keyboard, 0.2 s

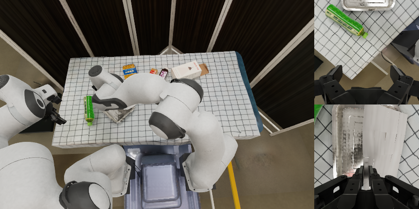R -292 948 440, 1 100 0, 63 -1 78, 9. L -502 762 268, 2 100 1, 72 -1 -69, 85. Camera 1076, -1 92 40, 100 2 0

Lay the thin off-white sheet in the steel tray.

R> a19 f30 s20 x9
